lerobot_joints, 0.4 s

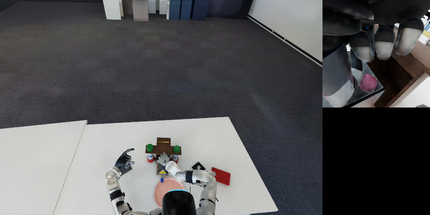R joints -70 -31 91 -2 -35 37 26, 349 17 103, 21 -22 -95, -73 -68 0, 16, tips -10 -84 122, -12 -112 122, -1 -82 78, 13 -84 73, 29 -89 66. L joints -18 30 24 18 -18 22 -55, 347 195 199, 18 -88 44, 98 11 -18, 75, tips 12 42 135, 11 137 134, 20 80 82, 32 83 75, 44 86 63. Camera -127 66 1125, 68 -3 -73, -1 -100 3
{"right_j1.pos": -70.4, "right_j2.pos": -30.9, "right_j3.pos": 90.6, "right_j4.pos": -2.2, "right_j5.pos": -35.2, "right_j6.pos": 37.5, "right_j7.pos": 25.5, "right_grip.pos": 19, "right_thumb_x.pos": -9.7, "right_thumb_y.pos": -83.6, "right_thumb_z.pos": 122.5, "right_index_x.pos": -11.8, "right_index_y.pos": -111.7, "right_index_z.pos": 122.4, "right_middle_x.pos": -1.3, "right_middle_y.pos": -82.2, "right_middle_z.pos": 77.7, "right_ring_x.pos": 13.1, "right_ring_y.pos": -84.3, "right_ring_z.pos": 73.3, "right_little_x.pos": 28.5, "right_little_y.pos": -88.5, "right_little_z.pos": 66.4, "left_j1.pos": -17.8, "left_j2.pos": 29.8, "left_j3.pos": 24.1, "left_j4.pos": 18.1, "left_j5.pos": -17.5, "left_j6.pos": 22.0, "left_j7.pos": -54.7, "left_grip.pos": 87, "left_thumb_x.pos": 11.6, "left_thumb_y.pos": 41.7, "left_thumb_z.pos": 135.1, "left_index_x.pos": 10.6, "left_index_y.pos": 137.4, "left_index_z.pos": 133.6, "left_middle_x.pos": 19.5, "left_middle_y.pos": 80.1, "left_middle_z.pos": 82.4, "left_ring_x.pos": 32.2, "left_ring_y.pos": 82.6, "left_ring_z.pos": 74.5, "left_little_x.pos": 44.3, "left_little_y.pos": 85.5, "left_little_z.pos": 63.1}

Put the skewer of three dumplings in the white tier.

{"right_j1.pos": -69.9, "right_j2.pos": -30.5, "right_j3.pos": 91.2, "right_j4.pos": -1.5, "right_j5.pos": -35.4, "right_j6.pos": 37.3, "right_j7.pos": 25.0, "right_grip.pos": 0, "right_thumb_x.pos": -9.8, "right_thumb_y.pos": -83.5, "right_thumb_z.pos": 122.6, "right_index_x.pos": -11.8, "right_index_y.pos": -111.5, "right_index_z.pos": 122.3, "right_middle_x.pos": -1.3, "right_middle_y.pos": -82.2, "right_middle_z.pos": 77.8, "right_ring_x.pos": 13.1, "right_ring_y.pos": -84.3, "right_ring_z.pos": 73.3, "right_little_x.pos": 28.5, "right_little_y.pos": -88.5, "right_little_z.pos": 66.4, "left_j1.pos": -17.8, "left_j2.pos": 29.8, "left_j3.pos": 24.1, "left_j4.pos": 18.1, "left_j5.pos": -17.6, "left_j6.pos": 22.0, "left_j7.pos": -54.7, "left_grip.pos": 89, "left_thumb_x.pos": 11.7, "left_thumb_y.pos": 41.7, "left_thumb_z.pos": 135.2, "left_index_x.pos": 10.6, "left_index_y.pos": 137.3, "left_index_z.pos": 133.6, "left_middle_x.pos": 19.5, "left_middle_y.pos": 80.1, "left_middle_z.pos": 82.5, "left_ring_x.pos": 32.2, "left_ring_y.pos": 82.6, "left_ring_z.pos": 74.5, "left_little_x.pos": 44.3, "left_little_y.pos": 85.5, "left_little_z.pos": 63.1}
